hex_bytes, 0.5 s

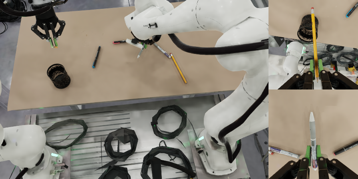R 31 941 722, 0 100 0, -91 0 42, 10. L -344 759 594, 4 89 -46, 95 10 30, 6. Camera 1001, -2 89 45, 100 2 0

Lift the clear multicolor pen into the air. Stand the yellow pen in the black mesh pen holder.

800800800800800800FF05BF66088784C55E9B7FFC
